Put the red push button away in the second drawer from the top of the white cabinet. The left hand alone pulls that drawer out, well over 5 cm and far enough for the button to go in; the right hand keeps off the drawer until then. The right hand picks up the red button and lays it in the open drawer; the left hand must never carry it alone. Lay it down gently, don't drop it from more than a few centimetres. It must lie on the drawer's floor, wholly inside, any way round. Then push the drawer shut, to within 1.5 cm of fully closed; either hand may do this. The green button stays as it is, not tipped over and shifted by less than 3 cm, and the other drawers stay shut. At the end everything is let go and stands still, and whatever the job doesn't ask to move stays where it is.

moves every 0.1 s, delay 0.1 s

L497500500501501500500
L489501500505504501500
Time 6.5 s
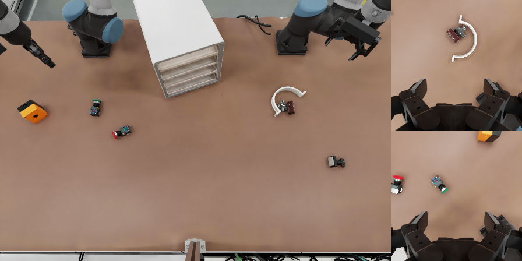C570 R358658374502600502425500566085 L619655378499600503425498566085

L477503501511509503500
L464504502518514505500
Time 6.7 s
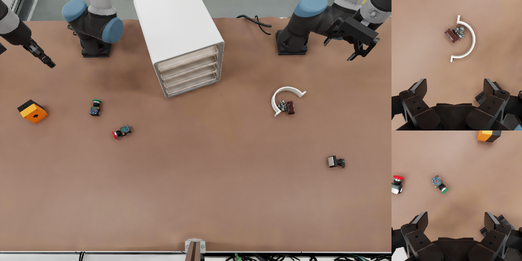C570 R358658374502600502425500566085 L618655378499600504426497567085

L452505504523518506500
L441505504527521508500
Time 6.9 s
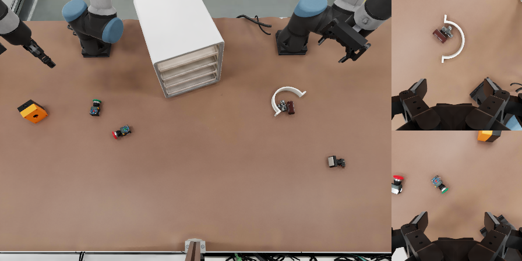C570 R358658374502600502425500566085 L610656378496598518434484573085

L432505505531522511500
L424504505534521513500
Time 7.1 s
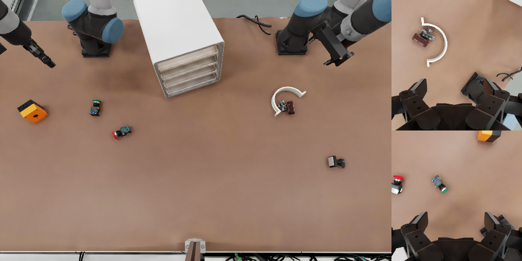C570 R358658374502600502425500566085 L599656379494594535445468577085

L417504505536519514500
L411506504536516515500
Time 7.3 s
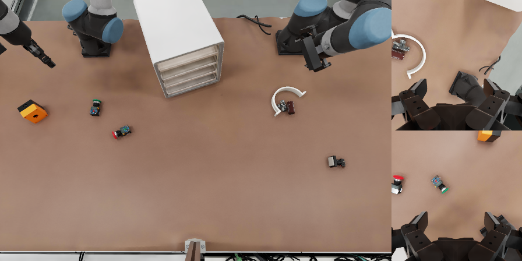C570 R358658374502600502425500566085 L589657379493586550455452576085

L406509502536512516500
L402513500536508517500
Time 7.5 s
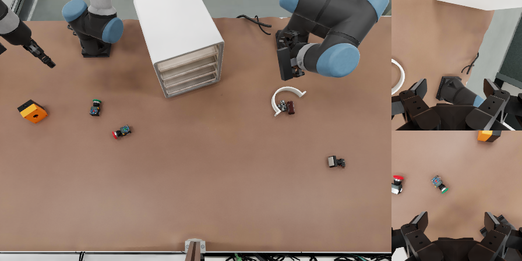C570 R358658374502600502425500566085 L569658380491568573472428563085

L400519499534504516500
L400527498532499514500
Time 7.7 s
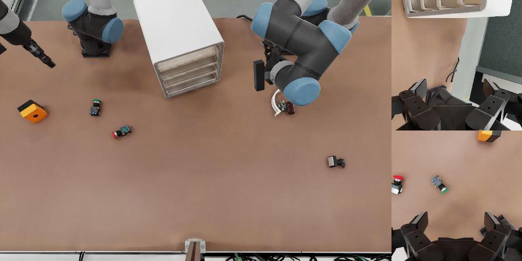C570 R358658374502600502425500566085 L551660380488549586483413547085

L402535497528496511500
L407543497524493508500
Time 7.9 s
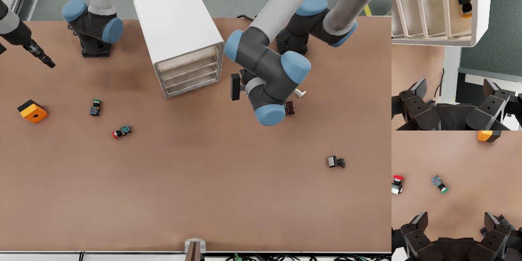C570 R358658374502600502425500566085 L533665379484530594491405529085

L414548499520491506500
L424551501516490504500
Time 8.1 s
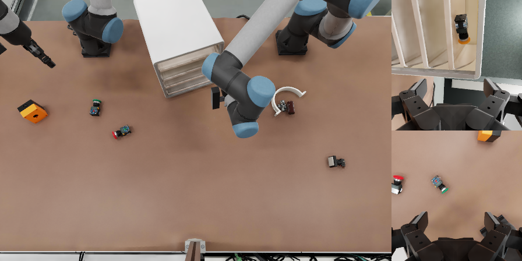C570 R358658374502600502425500566085 L520670378480518596495402517085

L435550502513491503500
L448545503509492501500
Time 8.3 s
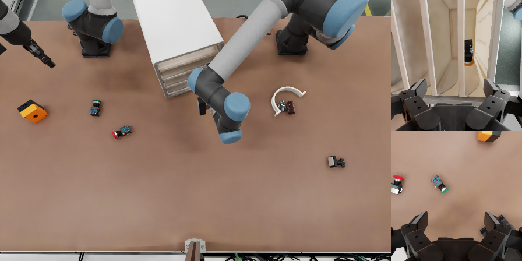C570 R358658374502600502425500566085 L503681378472505596497400505085

L462536503506494500500
L478524503503496499500
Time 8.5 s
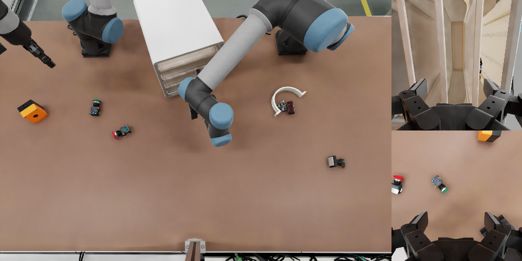C570 R358658374502600502425500566085 L495688378469500595498400500085

L491512501
L498505501
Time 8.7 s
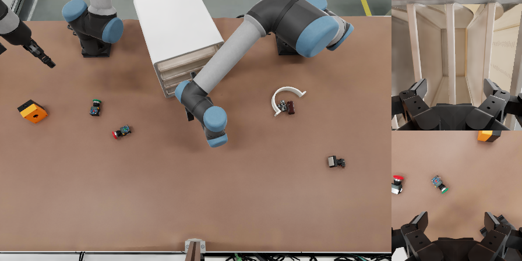C570 R358658374502600502425500566085 L490693378465498594498400498085

L500502501
L500502501
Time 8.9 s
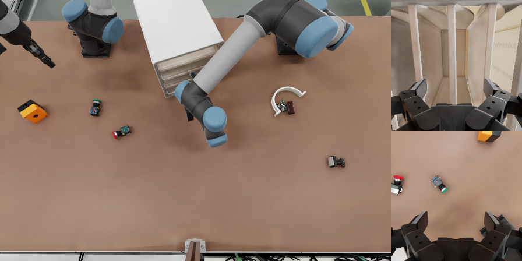C570 R358658374502600502425500566085 L490693378465498594498400497085

L500502501
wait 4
L498502506501500500460
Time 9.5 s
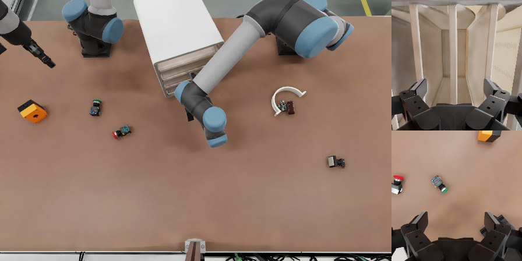C570 R358658374502600502425500566085 L490693379465498594498400497085

L496502511501500500460
L495503516500500500460
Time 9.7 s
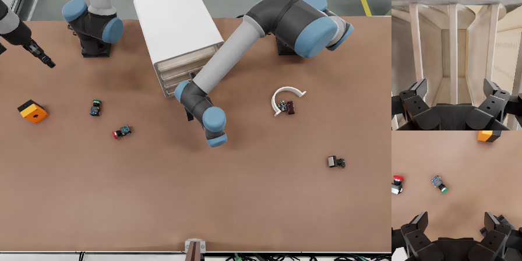C570 R358658374502600502425500566085 L489694380465498594498400497077

L496502514500500500464
L495499514499500500472
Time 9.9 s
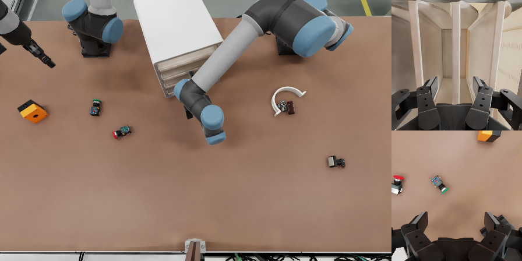C570 R358658374502600502425500566085 L488695382465498594497400496049

L494497514500500501481
L494496516499500501491
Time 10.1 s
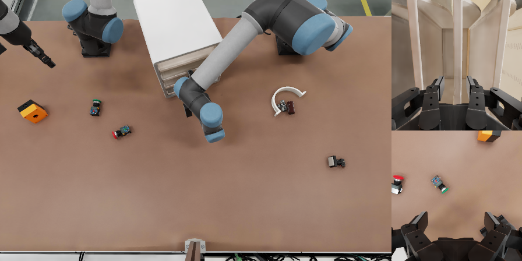C570 R358658374502600502425500566085 L487695385465498594497400496031

L496496511
L498497507500500500495
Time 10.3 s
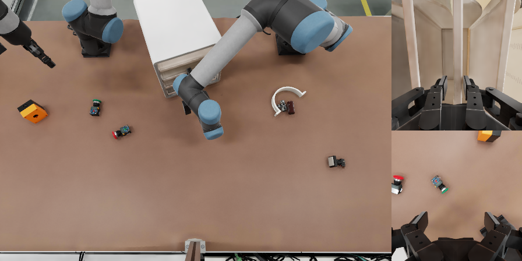C570 R358658374502600502425500566085 L486695388465498594498400497026

L498497505500500500495
L498497504500500500491
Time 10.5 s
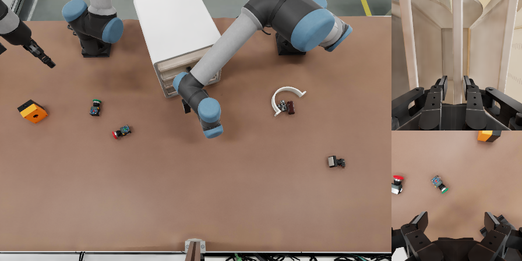C570 R358658374502600502425500566085 L486695388465498594498400497026

L499497503499500500495
L500496500500500501492
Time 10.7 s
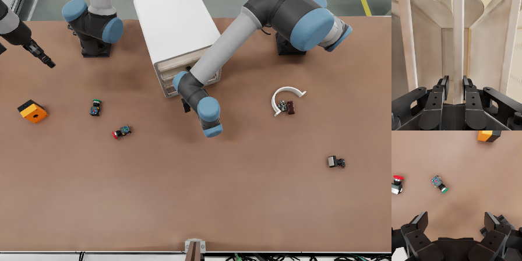C570 R358658374502600502425500566085 L486695390465498594497400496021

L500497500
L499497500500500501490
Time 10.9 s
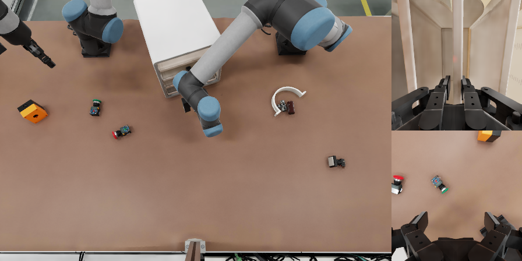C570 R358658374502600502425500566085 L486695390465497594498400496015

L500498500499500500493
L500498500499500500486
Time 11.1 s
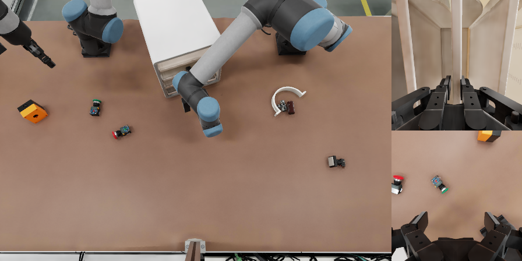C570 R358658374502600502425500566085 L486695390465497594498400496014

L500498499500500500486
L502498494500500500487
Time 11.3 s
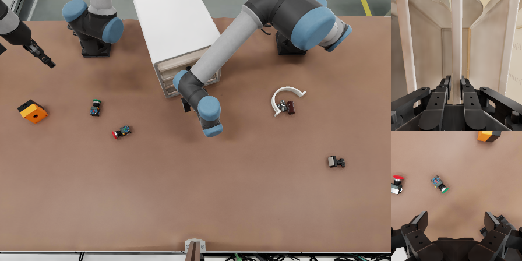C570 R358658374502600502425500566085 L486695390465498594497400497014

L504499488
L506500484
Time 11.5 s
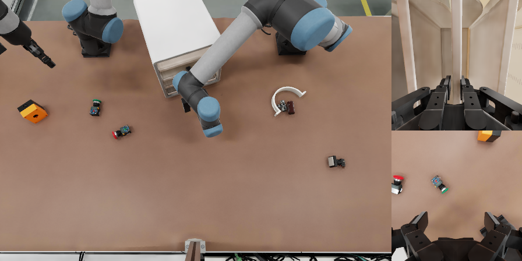C570 R358658374502600502425500566085 L486694389465498594498400497014

L506500483
L506500483
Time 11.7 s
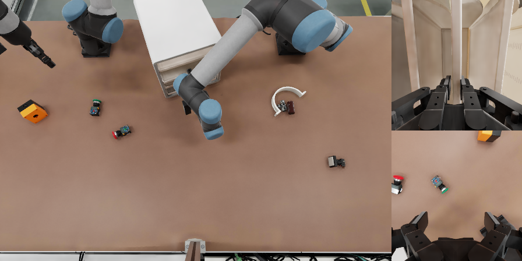C570 R358658374502600502425500566085 L487695387465498594498400497014

L506499482
L506499484
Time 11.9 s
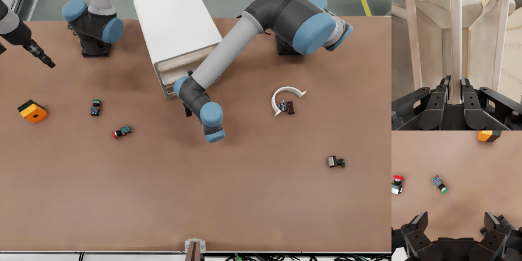C570 R358658374502600502425500566085 L488695383465498594498400497014

L506499484
L506500484
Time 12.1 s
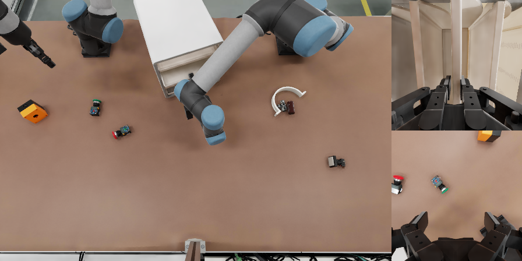C570 R358658374502600502425500566085 L489695381465498594498400497014

L506500482
L506500482
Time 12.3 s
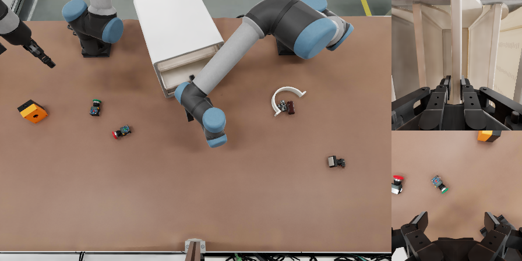C570 R358658374502600502425500566085 L490695378465498594498400497014

L507500482
L507500482
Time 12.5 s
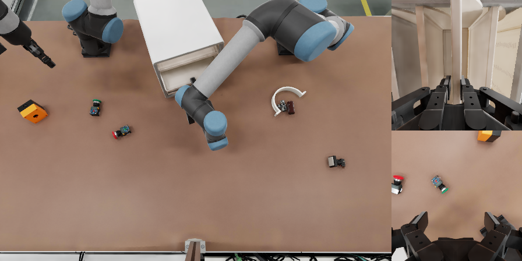C570 R358658374502600502425500566085 L491695375465498594498400497014

L506500484
L506500484
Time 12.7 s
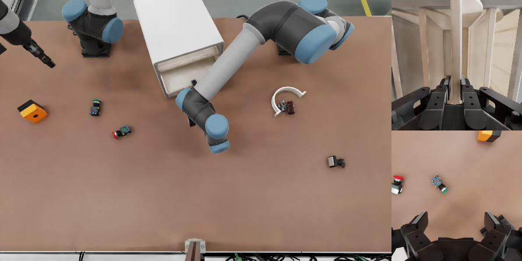C570 R358658374502600502425500566085 L492695372465498594498400497014

L506500484
L507500482
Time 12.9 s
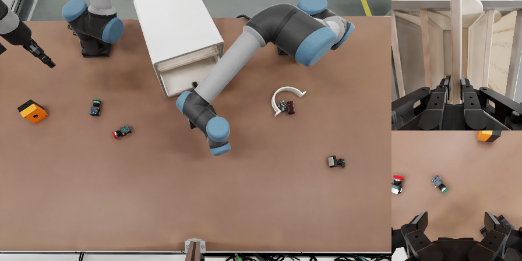C570 R358658374502600502425500566085 L493695370465498594498400497014

L507500483
L506500483
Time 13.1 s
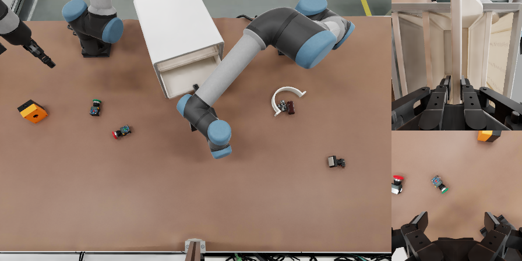C570 R358658374502600502425500566085 L494695367465498594498400497014

L506500484
L506500484
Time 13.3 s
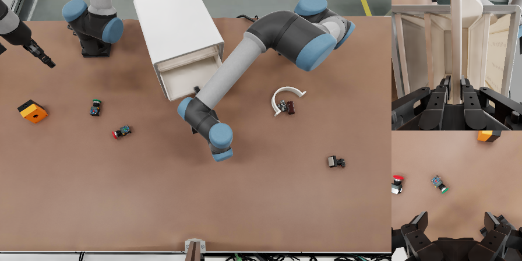C570 R358658374502600502425500566085 L495695365465498594498400497014

L505500489
L504500490
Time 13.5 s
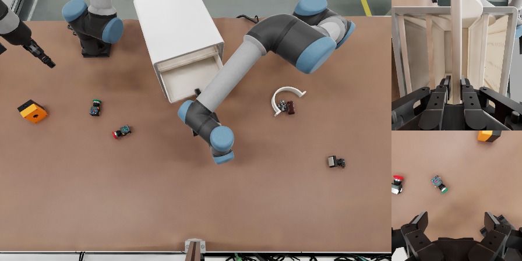C570 R358658374502600502425500566085 L496695362465498594498400497014

L504500490
L505500489
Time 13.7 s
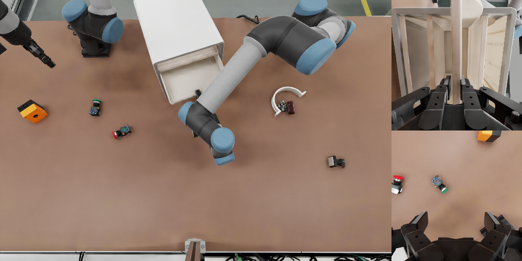C570 R358658374502600502425500566085 L496695361465498594498400497014

L504500490
L504500491
